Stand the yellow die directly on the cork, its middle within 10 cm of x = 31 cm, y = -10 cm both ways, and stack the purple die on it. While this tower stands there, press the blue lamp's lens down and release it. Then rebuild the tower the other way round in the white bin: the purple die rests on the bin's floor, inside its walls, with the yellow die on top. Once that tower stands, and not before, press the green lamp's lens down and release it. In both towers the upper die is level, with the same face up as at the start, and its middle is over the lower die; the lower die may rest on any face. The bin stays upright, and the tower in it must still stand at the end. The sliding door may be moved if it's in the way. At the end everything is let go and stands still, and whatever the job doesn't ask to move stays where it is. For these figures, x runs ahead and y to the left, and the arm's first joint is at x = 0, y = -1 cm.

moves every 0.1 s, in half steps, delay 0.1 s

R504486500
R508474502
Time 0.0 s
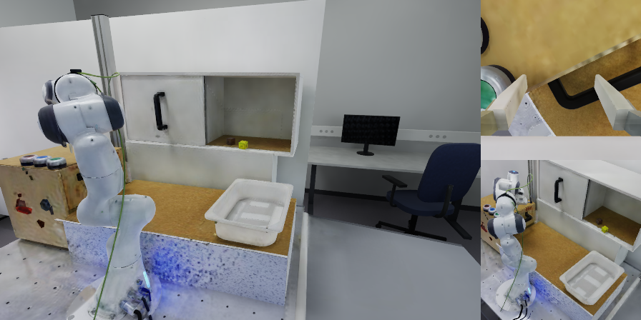C517 R316574539481598501569513571080e390522436

R541466506502508501500
R575462510502514501500
R628466515504524500500
R666470517506532501500
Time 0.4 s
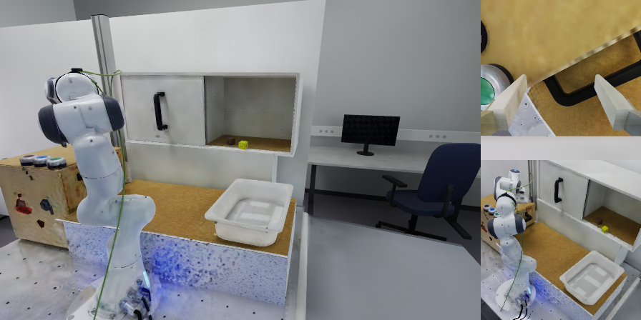C517 R320571541480598503571513569080e390522435

R694480515509536500488
R707490510509536500488
R709496506510536498493
R706500503510536498500
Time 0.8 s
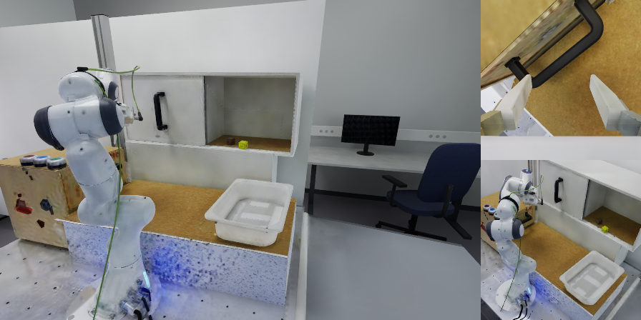C517 R346566547479597510583512555069e392523427

R702502506511536496500
R700502507511536496500
R697502512512536497500
R696502516512536497500
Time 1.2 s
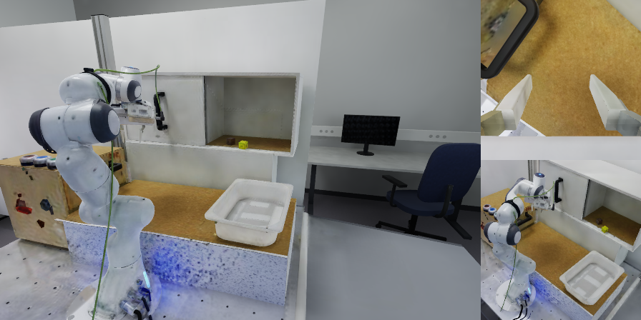C517 R376564549482597517592510538068e392524421

R694502519512536497500
R693500521513536495500
R695500522511536494500
R693498526511536494500
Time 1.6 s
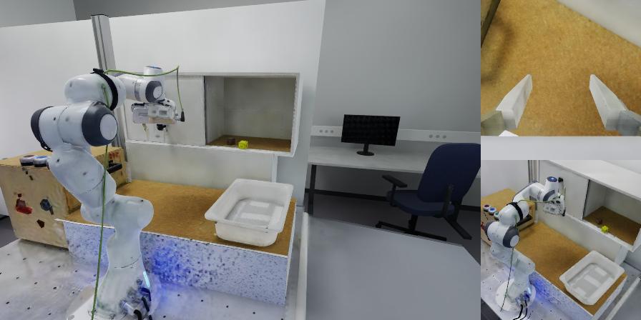C517 R405563553487596526598508519068e392525421

R694498528510536493500
R694496533510534493500
R697492536508534493500
R698490539507534494500
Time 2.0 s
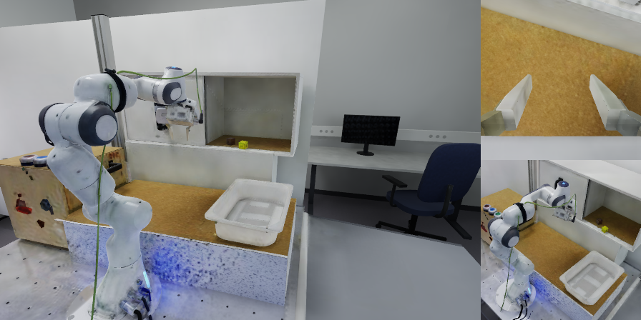C517 R433563555495594533600506500068e393524425

R702488540505536494500
R703488541506536492500
R705488542504538491500
R703488543504538491500
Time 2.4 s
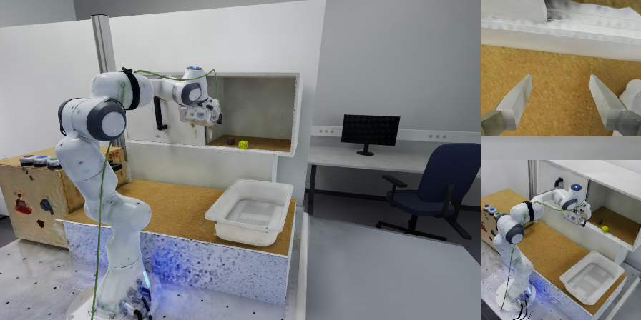C517 R462562559503593537598504481068e397521435

R698490543503538493500
R696492544503538493500
R669498541503534493500
R641502539503528495500
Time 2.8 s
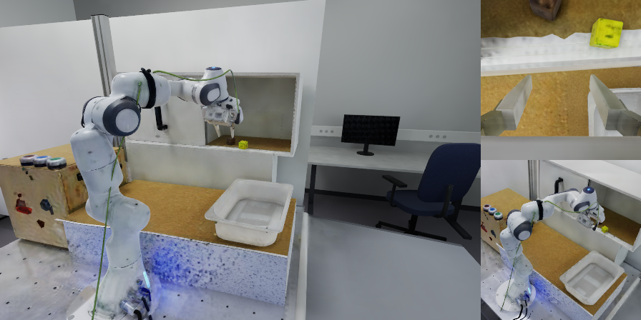C517 R490561563513591538593502464068e404521448

R596508536502520496500
R563512531501512498500
R537510526503508499500
R522508519
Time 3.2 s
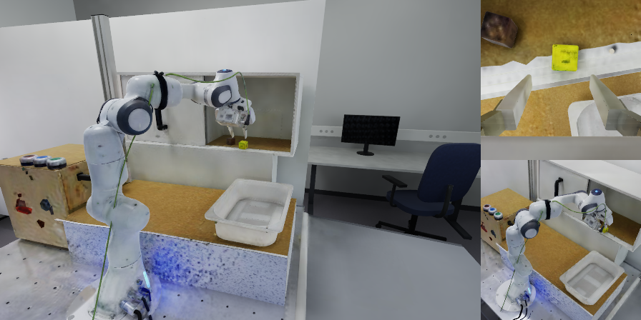C517 R504563567519591537590500456068e410522457

R514504513
R509500509
R508498506
R506496505
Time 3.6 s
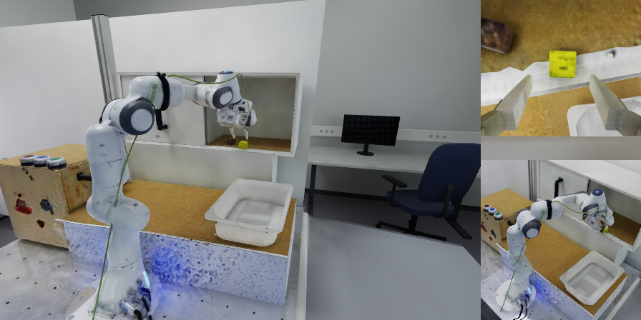C517 R505564568519591537589499455068e411523459

R506498505
R506498505
R506500505
R505500504
R505500504
R505500504
R505500504
R505500504
R505500504
R503500503
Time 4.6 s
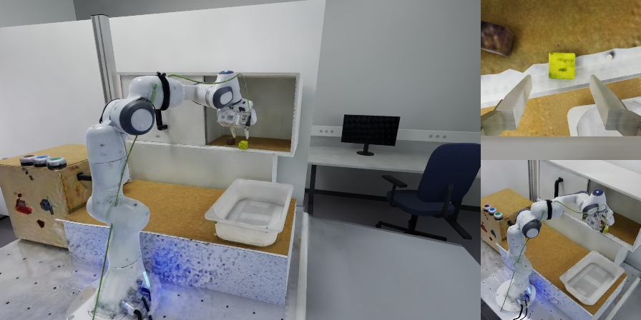C517 R506564568519591537589500454068e411523459

R501500503
R502500501
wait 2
R504514506
R506528511
R509548519
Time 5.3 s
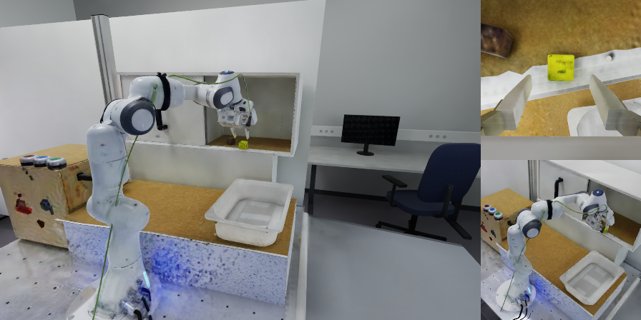C517 R506564569519591538589500454068e412523460

R512566526
R510568522
R507562519
R501548512
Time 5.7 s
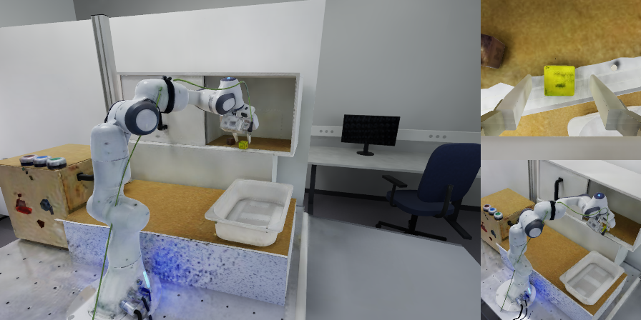C517 R509572573520591537588500453068e414524463

R497534505
R492516498500496500460
R490504493500496500460
R486490487500496500460
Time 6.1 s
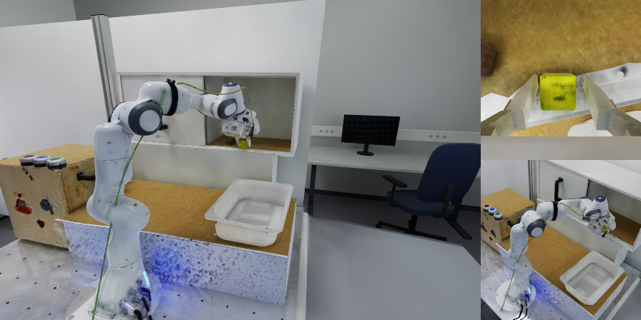C517 R510576575520591537588500452046e415525465

R484478482500496500464
R480466476500496500465
R478456472500496500465
R478460472
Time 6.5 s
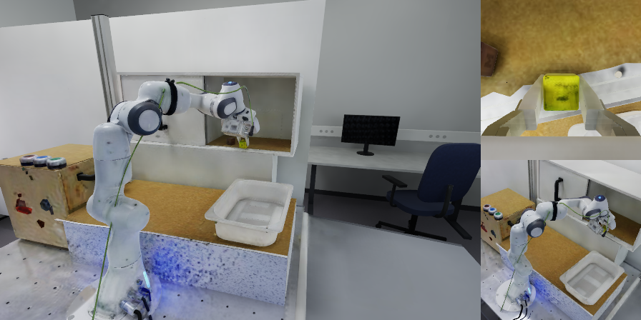C517 R510574575520590538588500452037e414525465

R478470472
R480482476496496500490
R483494479495496502490
R487498481495496502490
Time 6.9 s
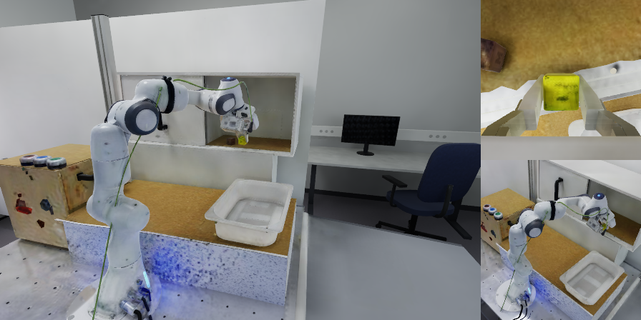C517 R509570573520590539588501452037e413524462

R486500483493496501490
R486500483495496502490
R488500483496496500490
R488498483496496500490
R488498483496496500490
R488498483496496500490
R488498483496496500490
R488498483496496500490
R488500483496496500490
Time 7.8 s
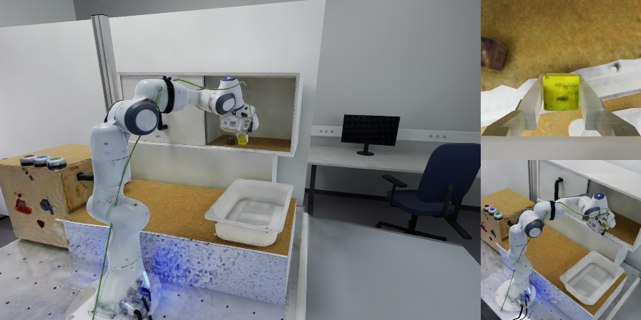C517 R509570573520590539588501453037e413524462

R491500487
R494502489
R495504491
R497506492
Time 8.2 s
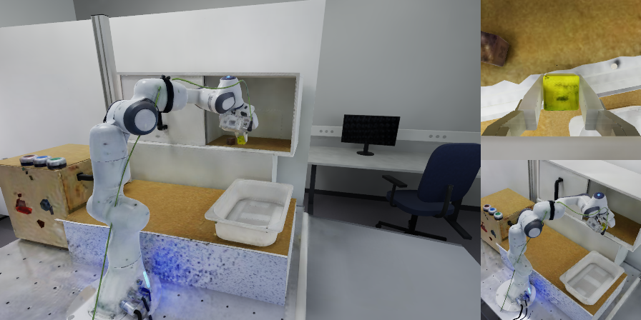C517 R508569572519590539589501453037e413524462

R497506492
R497506492
R497506492
R496504494
R495504496
R495502496
R496502498
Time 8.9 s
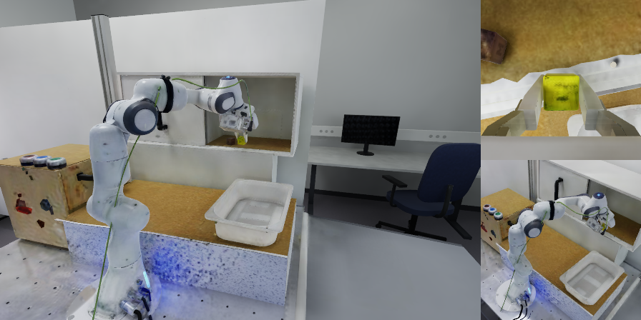C517 R508569571519591538589500454037e413523461

R496502498
hold
R486498487500508500490
R474494475500516500490
R444492450500534500490
R416490430502548501490
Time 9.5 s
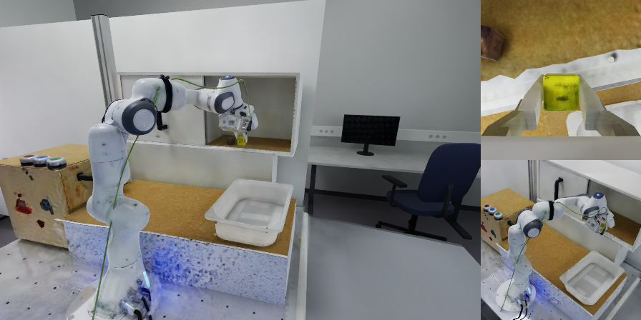C517 R507569569521591536587499451037e411523459

R385506411504562502490
R366524398506572501490
R360562398507574499490
R361594400507574499490
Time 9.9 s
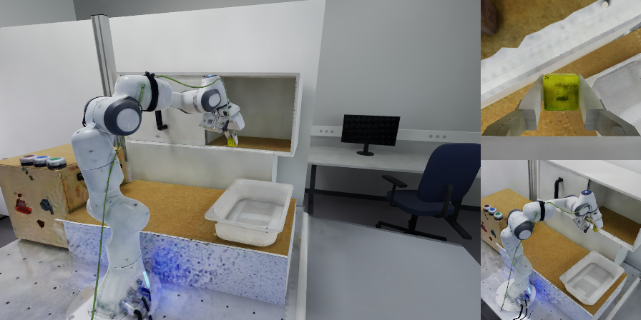C517 R494570557530592526569498428037e402521446

R372624410508570497490
R384638418509568495490
R393646426509566495490
R398648431509564495490
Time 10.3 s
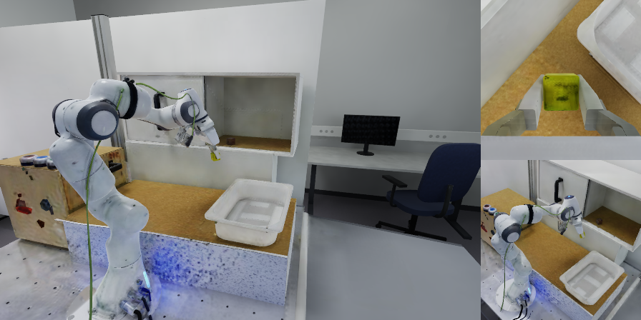C517 R474587544537592513541497409037e390522433

R404646436509562495490
R407644439510560493490
R413642444510558493490
R418638449510554493490
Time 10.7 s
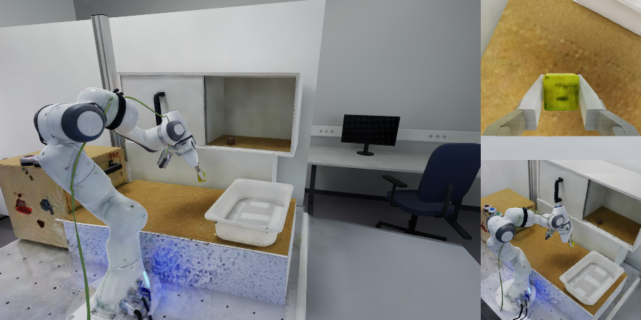C517 R458610534540592501512496401037e382524429

R440618463510544493490
R458598476511534496490
R482568492511522496490
R496548505510514498490
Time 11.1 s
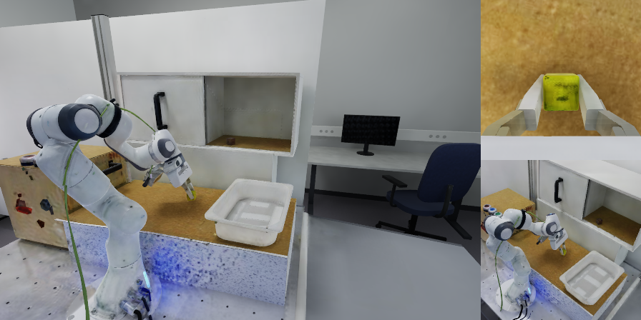C517 R447629526541591493492496400037e378525430

R504528515510508498490
R506518520509504500490
R505508522509504500490
R502502523507504499490
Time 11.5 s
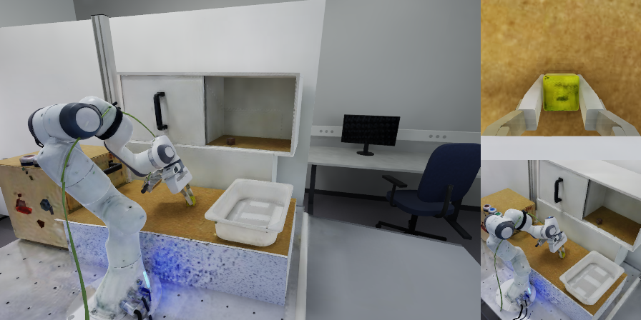C517 R447635525542590492488497401037e378524431

R502502523506504501540
R501502522506502501540
R501502522506502501537
R502500523506502501516
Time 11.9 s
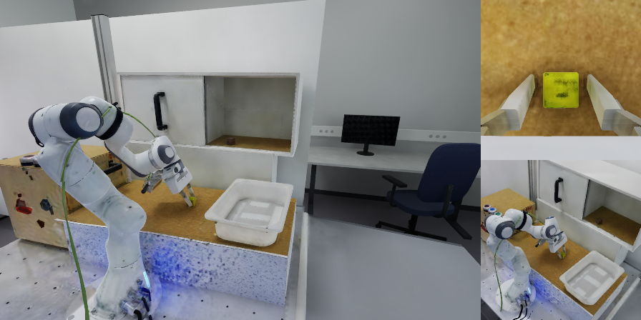C517 R447635525542590492488497401069e378524431

R502500523507502499500
R502498523507502499500
R502498523507502499500
R502498523506504501500
R503498521508504502500
R503498521508504502500
R502498523508504502500
R502498523508504502500
R501498522508502502500
R501498522508502502500
R501498522508502502500
R501498522506504501500
R501498522506504501500
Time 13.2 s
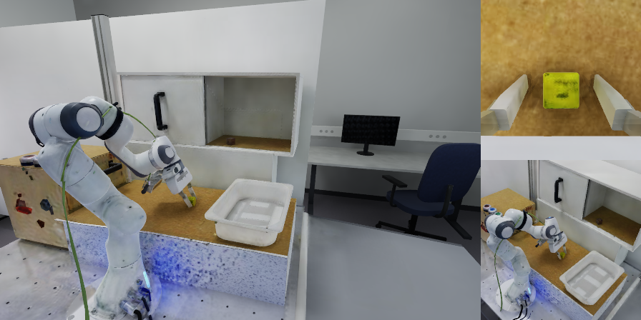C517 R447635525542590492488497401078e378524432

R502500519506504501500
R502498519506502501500
R502498519
R501498516
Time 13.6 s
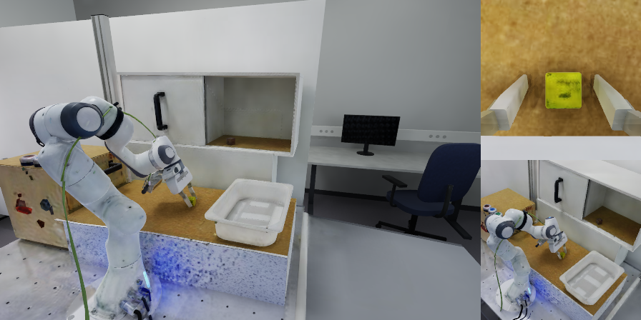C517 R447635526542590493488498401078e378524432

R501498516
R501498516
R501498516
R501498516
R500498515
R500500513
